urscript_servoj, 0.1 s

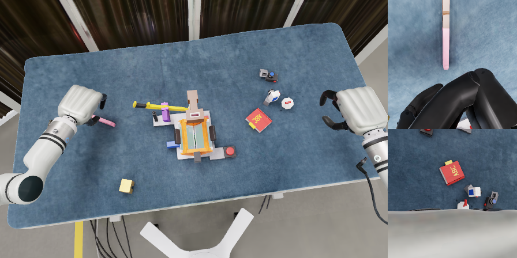R joints 17 -55 4 -111 -74 76 -23, 370 -361 177, 32 46 -83, 91 9 40, 26, tips -18 97 109, -35 119 134, -30 86 77, -42 86 60, -61 81 54. L joints -42 -76 -17 -83 61 38 37, 492 243 89, 6 -25 -97, 87 -45 17, 23, tips 9 94 111, 33 115 140, 31 83 84, 45 84 67, 61 81 58. Camera 147 10 760, 35 -5 -93, -14 -99 0
servoj([0.2904, -0.9675, 0.0744, -1.9287, -1.2990, 1.3296, -0.3950]) # right
rq_move(192) # right
set_thumb([-0.018, 0.097, 0.109]) # right
set_index([-0.035, 0.119, 0.134]) # right
set_middle([-0.030, 0.086, 0.077]) # right
set_ring([-0.042, 0.086, 0.060]) # right
set_little([-0.061, 0.081, 0.054]) # right
servoj([-0.7303, -1.3242, -0.2890, -1.4572, 1.0663, 0.6600, 0.6407]) # left
rq_move(199) # left
set_thumb([0.009, 0.094, 0.111]) # left
set_index([0.033, 0.115, 0.140]) # left
set_middle([0.031, 0.083, 0.084]) # left
set_ring([0.045, 0.084, 0.067]) # left
set_little([0.061, 0.081, 0.058]) # left

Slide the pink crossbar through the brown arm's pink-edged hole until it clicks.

rq_move(177) # right
set_thumb([-0.018, 0.097, 0.108]) # right
servoj([-0.7682, -1.3586, -0.2536, -1.4416, 0.9570, 0.6920, 0.7819]) # left
rq_move(203) # left
